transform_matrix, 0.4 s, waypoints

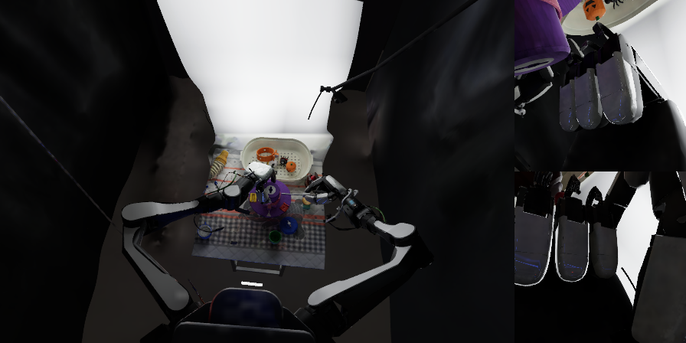R 454 -191 93, 4 100 -1, -97 4 25, 13, tips 36 90 69, 38 51 74, 22 74 7, 37 72 -7, 50 71 -23. L 448 -43 125, -14 -63 -76, 98 -21 0, 70, tips 21 -119 81, 21 -23 83, 19 -76 9, 34 -74 0, 49 -77 -18. Camera -94 -8 1162, 52 1 -86, 4 -100 1
right matrix: -0.250 -0.967 0.042 0.454 0.001 0.043 0.999 -0.191 -0.968 0.249 -0.010 0.093; gripper: 0.013; thumb: 0.036 0.090 0.069; index: 0.038 0.051 0.074; middle: 0.022 0.074 0.007; ring: 0.037 0.072 -0.007; little: 0.050 0.071 -0.023
left matrix: 0.161 0.977 -0.137 0.448 0.748 -0.211 -0.629 -0.043 -0.644 -0.001 -0.765 0.125; gripper: 0.070; thumb: 0.021 -0.119 0.081; index: 0.021 -0.023 0.083; middle: 0.019 -0.076 0.009; ring: 0.034 -0.074 0.000; little: 0.049 -0.077 -0.018

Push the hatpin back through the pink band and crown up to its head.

right matrix: -0.258 -0.965 0.040 0.453 0.006 0.040 0.999 -0.182 -0.966 0.258 -0.005 0.093; gripper: 0.000; thumb: 0.036 0.091 0.069; index: 0.038 0.050 0.074
left matrix: 0.165 0.977 -0.139 0.448 0.747 -0.215 -0.629 -0.043 -0.644 0.000 -0.765 0.125; gripper: 0.025
